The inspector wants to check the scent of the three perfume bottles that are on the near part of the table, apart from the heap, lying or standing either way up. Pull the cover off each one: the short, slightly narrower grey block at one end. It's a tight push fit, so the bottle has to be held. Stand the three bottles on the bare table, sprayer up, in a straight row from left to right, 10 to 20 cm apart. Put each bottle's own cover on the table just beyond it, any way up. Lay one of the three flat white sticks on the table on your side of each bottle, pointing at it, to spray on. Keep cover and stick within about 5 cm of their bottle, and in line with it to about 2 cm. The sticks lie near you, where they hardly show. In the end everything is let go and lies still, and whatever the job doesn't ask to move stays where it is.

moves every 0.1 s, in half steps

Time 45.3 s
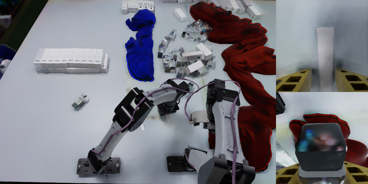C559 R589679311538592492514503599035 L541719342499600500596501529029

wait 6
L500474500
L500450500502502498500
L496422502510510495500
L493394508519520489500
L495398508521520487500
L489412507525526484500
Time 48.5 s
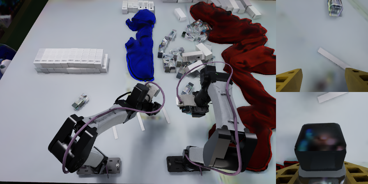C559 R566683332490600501500500600035 L524693347563565544571475435053

R426500553509486541490 L513428515542536473500
R420500555511486545490 L513424513546540471500
R431498547509488541490 L513428509542536475500
R426498553509488545490 L511426509544538473500
R420496557511486547490 L512422507548540471500
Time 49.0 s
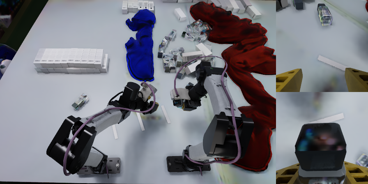C559 R556685341470595502495496600035 L523689348575552541558478421053

R426496549509486541490 L508428505544536475500
R424494549511486543490 L506430502544538475500
R427492545509488543490 L508430501546538475500
R431490545509488541490 L506436500544536477500
R435490540509490539490 L504444498542536477500
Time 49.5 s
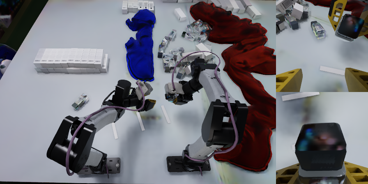C559 R546686350451587503489491599035 L521683350586537536543487411053

R442488532508490535490 L504448498540536479500
R448486526508492533490 L502450498537534481500
R454486523506492526490 L504454496535530482500
R465488514504494522490 L504452494537532483500
R471486508503496516490 L500452496537532483500
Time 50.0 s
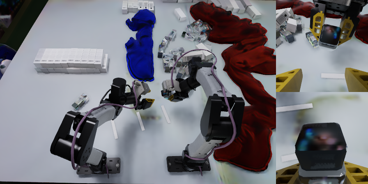C559 R541686354443582504488487598035 L521680350592526528530495405053

R476488504503498514490 L496452498537532483500
R480488503501498514490 L500452496535526484500
R480488501501498512490 L500448498537528483500
R480490501499498512490 L500444498539528483500
R482492501499498510490 L498452502533524484500
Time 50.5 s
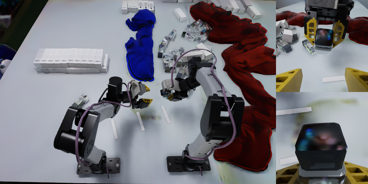C559 R540686355440580504488486598035 L519678350597518519519503402053

R488494501499498508490 L500454502529518488500
R494496500 L504456500525514490500
L504460500523512492500
L502462502521510493500
L502466504519508493500
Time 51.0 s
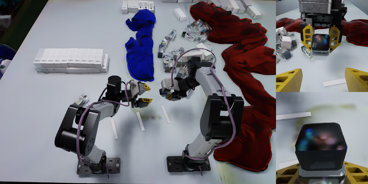C559 R538685355437578504487485598035 L519675350598513515514508401053

L502472504516506495500
L500482502510504497500
L500492500
hold
hold
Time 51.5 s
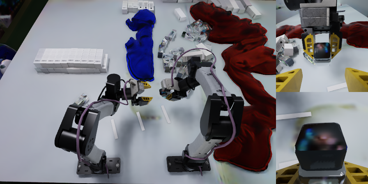C559 R538685355437578503487485598035 L520672350599510513512514402053

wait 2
L520506505
L541508509
L565512515
L581512518
L567508519500492502500
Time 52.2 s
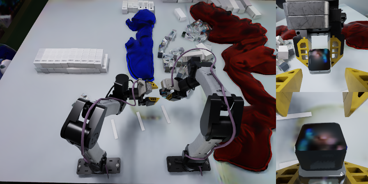C559 R538685354437578503487485598035 L530674351599511510509514401053

L551504522500490500500
L531500518500490500500
L521502515498492500500
L513502511498492500500
L510500507
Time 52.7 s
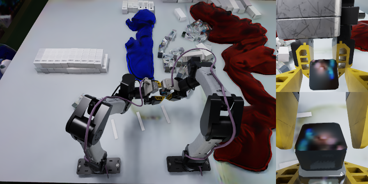C559 R538685354437578503487485598035 L535675353598511513511515402053

L506500504
L506502504
L504502502
L504502502
L504502500498498500460
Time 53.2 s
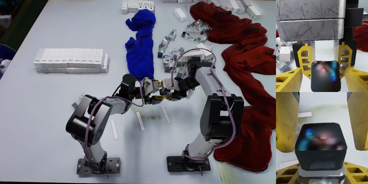C559 R538685355437578503487485598035 L535674354598511515513515402044

L502502500498500500460
L502502500498500500464
L500502502498498502469
L500502502498498502469
L500502500500500500469
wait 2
R510514503502502500490 L488488497498498500490
R520528505504504500490 L478472493496496500490
